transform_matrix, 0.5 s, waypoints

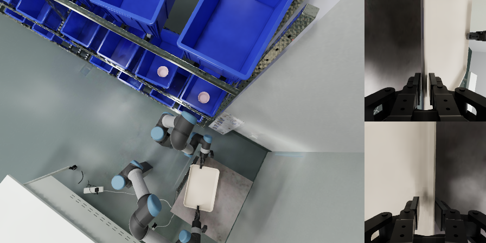R 666 -47 70, -32 66 -67, 29 -61 -74, 17. L 476 258 92, 38 -78 -49, 22 -44 87, 10. Camera 256 268 1509, -11 15 -98, 79 61 0
right matrix: 0.902 0.288 -0.322 0.666 0.431 -0.610 0.664 -0.047 -0.005 -0.738 -0.675 0.070; gripper: 0.017
left matrix: 0.897 0.221 0.383 0.476 0.443 -0.441 -0.781 0.258 -0.003 0.870 -0.493 0.092; gripper: 0.010

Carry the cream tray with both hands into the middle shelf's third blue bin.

right matrix: 0.830 0.339 -0.442 0.591 0.557 -0.510 0.655 0.050 -0.004 -0.790 -0.613 0.148; gripper: 0.000
left matrix: 0.828 0.280 0.486 0.364 0.561 -0.415 -0.717 0.322 0.001 0.866 -0.501 0.202; gripper: 0.000
